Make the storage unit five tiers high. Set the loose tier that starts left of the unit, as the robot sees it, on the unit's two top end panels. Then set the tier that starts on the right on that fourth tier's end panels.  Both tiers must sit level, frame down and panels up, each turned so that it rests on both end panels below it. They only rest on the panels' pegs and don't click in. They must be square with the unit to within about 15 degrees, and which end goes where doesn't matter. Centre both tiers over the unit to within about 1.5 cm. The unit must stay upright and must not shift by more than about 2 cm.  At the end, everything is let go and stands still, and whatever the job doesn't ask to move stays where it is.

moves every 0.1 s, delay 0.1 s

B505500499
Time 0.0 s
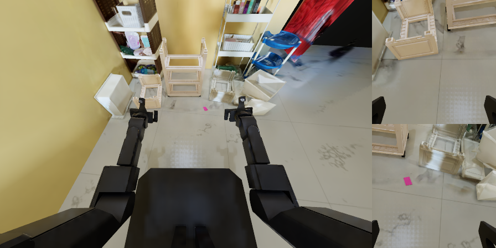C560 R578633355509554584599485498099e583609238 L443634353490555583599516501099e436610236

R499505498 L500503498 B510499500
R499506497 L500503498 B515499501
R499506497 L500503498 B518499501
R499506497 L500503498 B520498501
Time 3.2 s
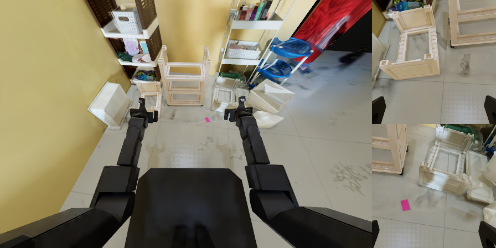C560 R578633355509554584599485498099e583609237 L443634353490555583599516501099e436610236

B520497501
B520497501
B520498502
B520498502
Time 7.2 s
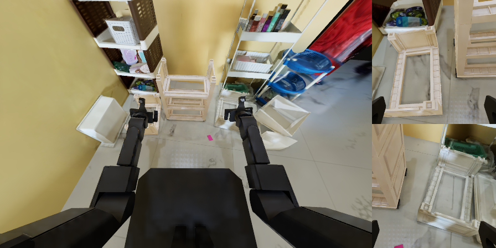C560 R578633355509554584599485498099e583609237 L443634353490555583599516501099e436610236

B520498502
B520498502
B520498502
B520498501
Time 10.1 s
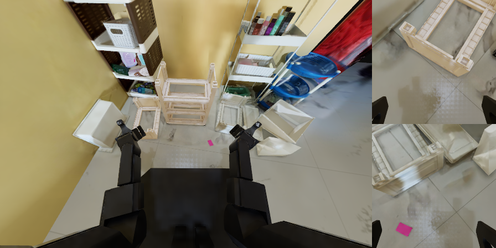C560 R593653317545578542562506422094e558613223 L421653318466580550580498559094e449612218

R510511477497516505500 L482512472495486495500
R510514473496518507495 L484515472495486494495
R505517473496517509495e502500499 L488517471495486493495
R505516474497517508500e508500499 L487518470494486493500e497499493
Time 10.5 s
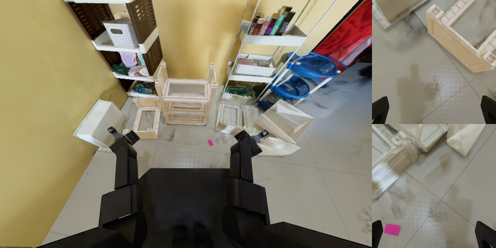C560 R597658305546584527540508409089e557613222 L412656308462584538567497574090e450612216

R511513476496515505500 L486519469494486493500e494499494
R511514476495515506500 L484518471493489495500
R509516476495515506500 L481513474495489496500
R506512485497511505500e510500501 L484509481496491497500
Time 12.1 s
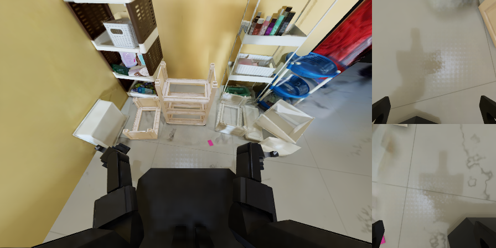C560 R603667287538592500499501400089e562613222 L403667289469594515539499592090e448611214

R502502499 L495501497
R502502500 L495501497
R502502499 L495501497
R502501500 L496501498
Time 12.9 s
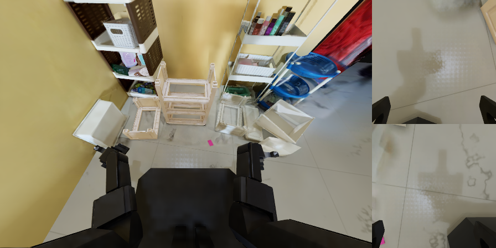C560 R603668287538593499498500400089e563613223 L402667289468594514539499592090e447611215

B511498502
B515497502
B519497503
B520496503
B520496503
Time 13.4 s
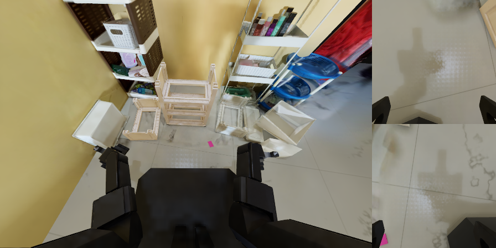C560 R603667287538593499498500400089e563613223 L402667288468594514539500592090e447611214

B520496503
B520496502
B520496502
B520496503
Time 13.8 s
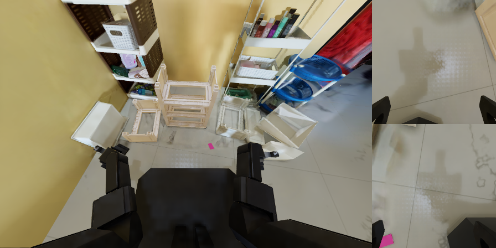C560 R603667287538593499498500400089e563613223 L402667288468594514539500592090e447611214

B520496503
B520496503
B520496502
B520496502
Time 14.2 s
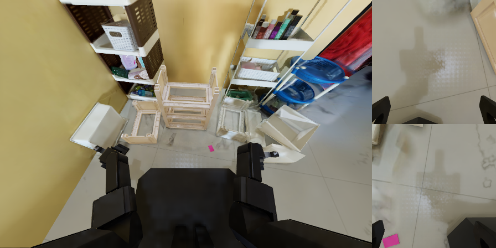C560 R603668287538593499498500400089e563613223 L402667288468594514539500592090e447611214

B520496503
B520496503
B519496503
B519496503
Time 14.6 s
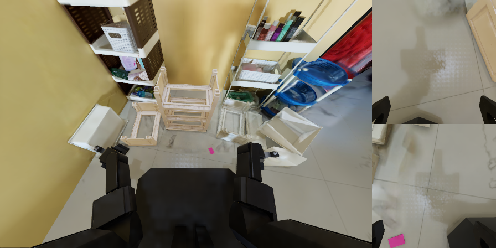C560 R603668287538593499498500400089e563613223 L402667288468594514539500592090e447611214

B519496503
B520496503
B520496502
B520496502
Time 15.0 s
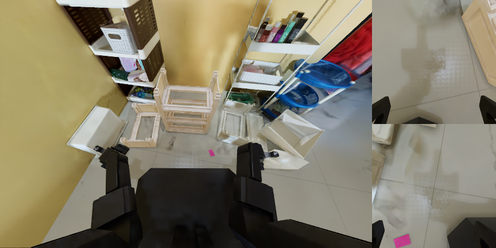C560 R603668287538593499498500400089e563613223 L402667288468594514539500592090e447611214

B520496503
B520496503
B520496503
B520496503
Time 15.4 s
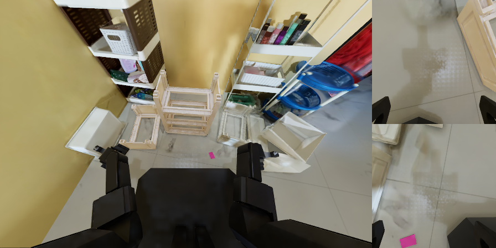C560 R603668287538593499498500400089e563613223 L402667288468594514539500592090e447611214

B520496503
B520496502
B520496502
B520496502
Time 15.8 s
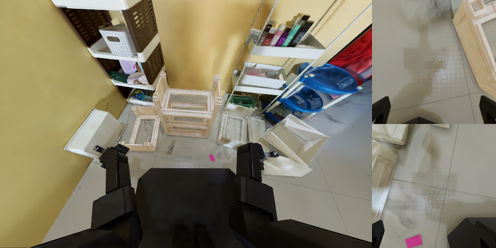C560 R603668287538593499498500400089e563613223 L402667288468594514539500592090e447611214

B520496503
B520496503
B520496503
B520496503
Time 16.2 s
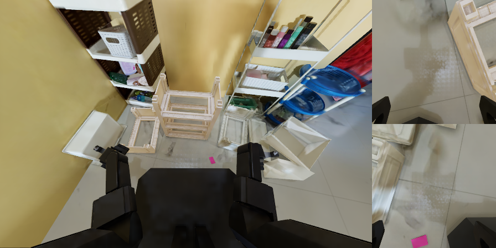C560 R603668287538593499498500400089e563613223 L402667288468594514539499592090e447611214

B520496503
B520496503
B519496502
B519496502
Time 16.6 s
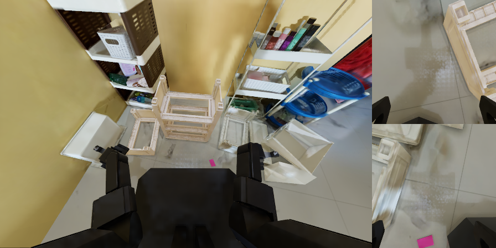C560 R603668287538593499498500400089e563613223 L402667288468594514539499592090e447611214

B519496503
B520496503
B520496503
B520496503
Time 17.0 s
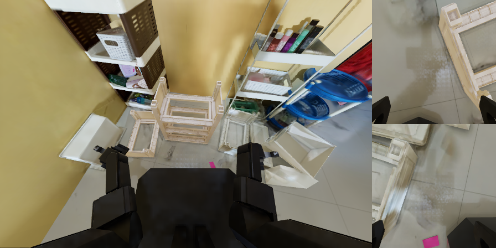C560 R603668287538593499498500400089e563613223 L402667288468594514539499592090e447611214

B520496502
B520496502
B520496503
B520496503
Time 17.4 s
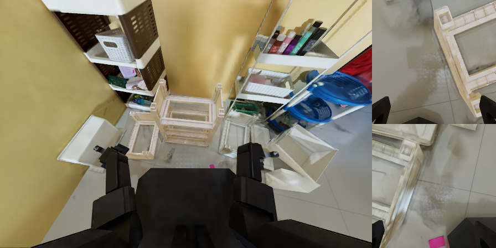C560 R603668287538593499498500400089e563613223 L402667288468594514539499592090e447611214

B520496503
B520496503
B520496502
B520496503
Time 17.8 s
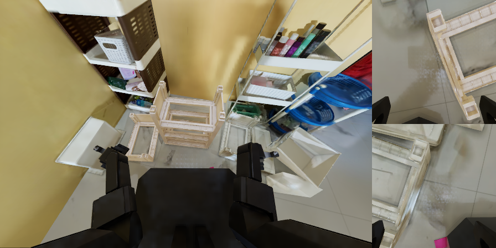C560 R603668287538593499498500400089e563613223 L402667288468594514539499592090e447611214

B520496503
B520496503
B520496503
B519496502
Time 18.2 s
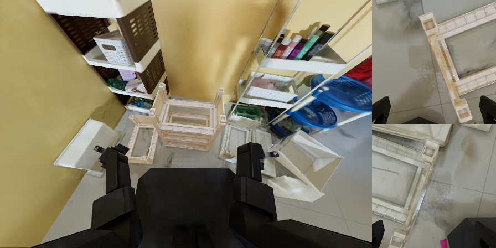C560 R603668287538593499498500400089e563613223 L402667288468594514539499592090e447611214

B519496502
B519496503
B515497502
B510497501
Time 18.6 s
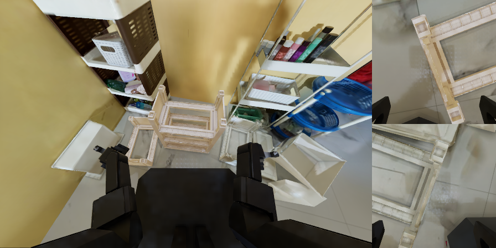C560 R603668287538593499498500400089e563613222 L402667288468594514539499592090e447611214

B506498501
hold
hold
hold
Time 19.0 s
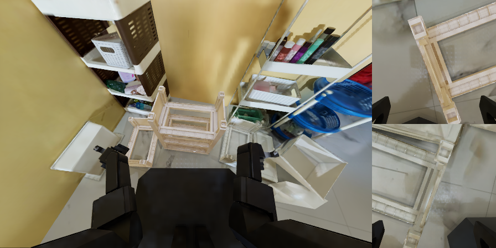C560 R603668287538593499498500400089e562613223 L402667288468594514539499592090e447611215

hold
R501507501501502500500 L500507500500497500500
R502514502500505500500 L500513501500494501500
R500527500499511502500 L501526500499489499500
R493537503500513504500 L505534502500487498500
R489543500499515505500 L509541500499486497500
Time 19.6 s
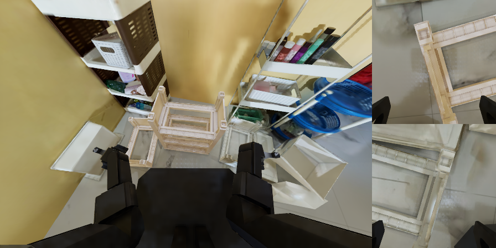C560 R608674289541591498487503401089e560613229 L398673289463592511527499596090e449612220

R491545498498515504500 L509544497498485496500
R491538498497512505500e496498526 L508536497498488497500
R488538498498510505500e503498522 L508536498498490497500
R494539497498508502500 L509539498499491497500e498499522
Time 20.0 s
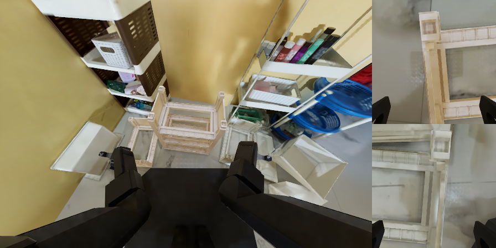C560 R606688290538592491470503405089e556612240 L397686289462592505509498600090e452613229

R500531494497507503500 L511534497498493496500e496499518
R498526496498503503500 L506528496497498498500
R496525498 L497522498
R493525496498501503500 L497521498
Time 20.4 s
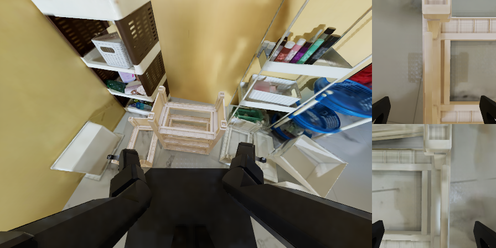C560 R608698290537592489465503406089e559611245 L401698289464593502504499600090e451612235

R493521496498501503500 L499518497
R496512499 L501512498
R496510499 L500509499
R497510500 L498508501
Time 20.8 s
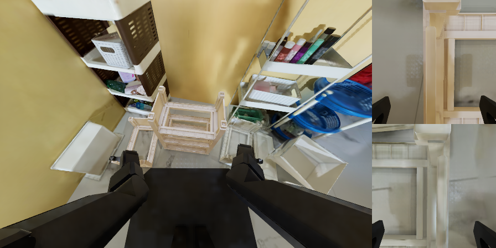C560 R607704289536592488465501406089e562611247 L401704288465594501504500600090e448612239

R497511499 L498508501
R497510499 L498508500
R496510499 L499508500
R496510499 L499508500
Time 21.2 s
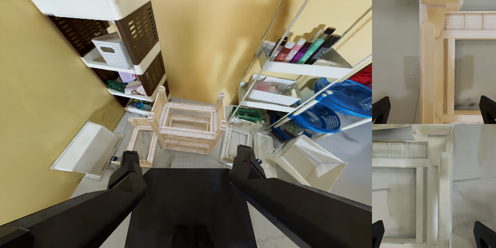C560 R607707289536592488465501406089e565610249 L401707288465594501504500600090e447611240

R496507499 L499506500
R497504499 L499503500
R497502500
R497502501 L498499502
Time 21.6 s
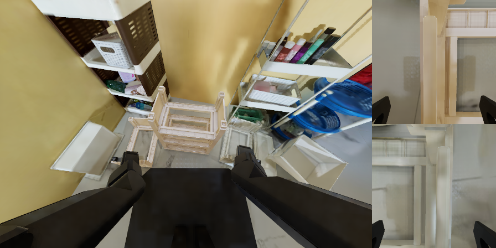C560 R607708289535593487465500406089e566610250 L401709288465594501504500600090e445611242

R498501501 L497499502
R498501501 L497499501
L498499501
hold
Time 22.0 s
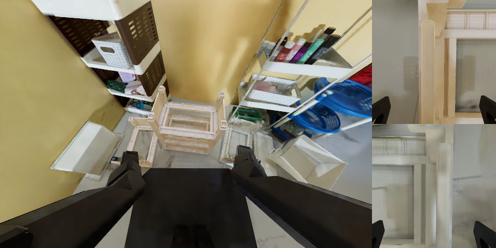C560 R606708289535593487465500406089e566610250 L401708288465594501503500600090e445611242

hold
hold
R500501500500500500460 L500500500500500500460
R500501500500500500460 L500500500500500500460
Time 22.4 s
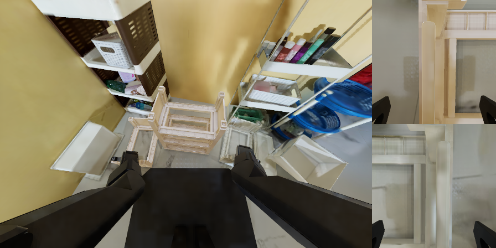C560 R606709289535593487465500406075e566610250 L401708288465594501503500600075e445611242

R500500500500500500460 L500500500500500500460
R500500500500500500460 L500500501500500500460
R500500501500500500462 L500500500500500500462
R500500501500500500477 L500500500500500500476
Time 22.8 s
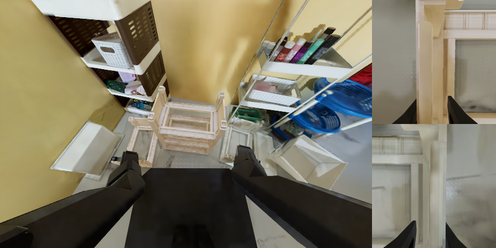C560 R606709289535593487464500407025e566610250 L401708288465594501503500600026e445611242

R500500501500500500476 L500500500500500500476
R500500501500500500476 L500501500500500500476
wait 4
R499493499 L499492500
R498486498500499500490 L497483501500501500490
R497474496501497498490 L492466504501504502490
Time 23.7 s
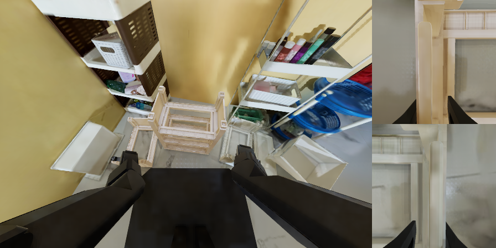C560 R606706289532594486463498407025e564611248 L399705288467595499501501600026e446611240

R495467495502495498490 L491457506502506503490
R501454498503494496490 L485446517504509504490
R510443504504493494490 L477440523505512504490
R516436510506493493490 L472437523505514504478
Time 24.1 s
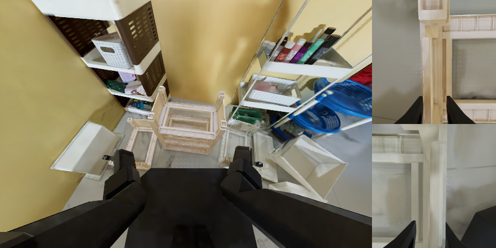C560 R601695281529594483470492405025e558612237 L397689290469595503512501599003e445612231

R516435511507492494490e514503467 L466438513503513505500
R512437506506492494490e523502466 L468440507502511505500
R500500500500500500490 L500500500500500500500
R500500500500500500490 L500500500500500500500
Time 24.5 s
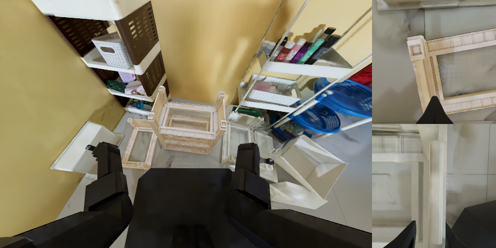C560 R606678282536593490476499403025e560613228 L383669294461592511524499597000e437610226

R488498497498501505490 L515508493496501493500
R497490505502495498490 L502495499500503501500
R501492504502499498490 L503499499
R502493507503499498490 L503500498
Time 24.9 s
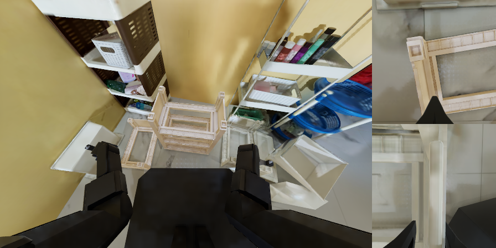C560 R601681279528595484474492404025e560613228 L387672293469595507523500597000e437610226

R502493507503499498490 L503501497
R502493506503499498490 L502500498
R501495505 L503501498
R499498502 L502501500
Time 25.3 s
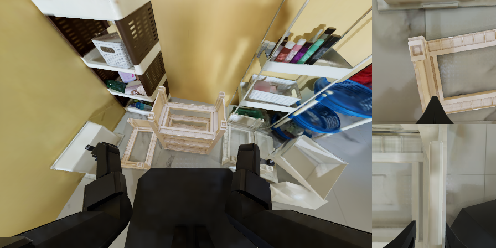C560 R602679281530595487475495403025e560613228 L387672292469595507524500597000e437610226

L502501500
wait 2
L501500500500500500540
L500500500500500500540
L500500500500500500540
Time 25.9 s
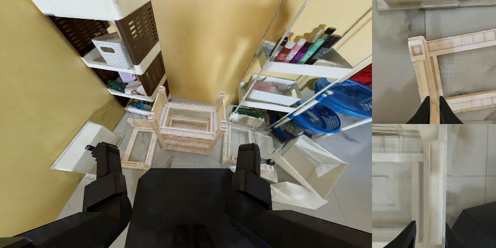C560 R603679281531594487475495403025e560613228 L387671292469595508524500597030e437610225

L500500500500500501540
L500501500500500500540
L500500500500500500528
L500500500500500500512
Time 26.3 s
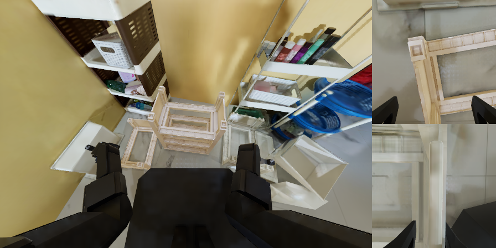C560 R602679281531594487475495403025e560613228 L387671293469595508524500597082e437610225

hold
hold
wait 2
L503506498500498500500
L505513496500497501500
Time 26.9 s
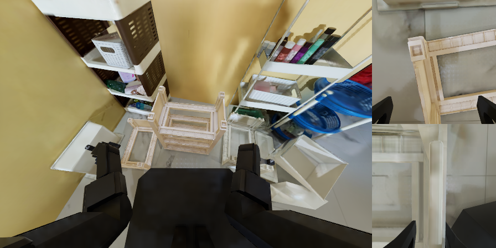C560 R602679281531594487475495403025e560613228 L386671293468594508524500597084e438610225

L513525492500494500500
L523536487499492497500
L527541486499492496500
L523539490499492498500
